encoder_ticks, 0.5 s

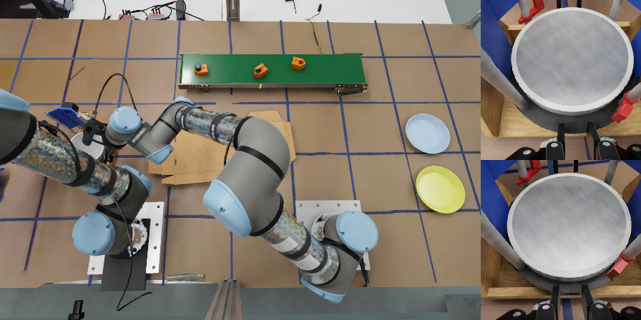R joints 146 -43 76 -153 -73 -24, 316 455 73, 6 54 -84, 100 -10 1, 24. L joints -26 -106 -112 -82 79 163, 334 638 74, -5 -55 -84, -100 10 0, 25. Camera -30 -29 987, 31 -1 -95, -1 -100 1
3705,1563,2909,306,1213,1777,24,1748,846,777,1119,2946,3898,25

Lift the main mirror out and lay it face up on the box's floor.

3708,1570,2899,309,1212,1779,24,1746,847,773,1123,2945,3895,24
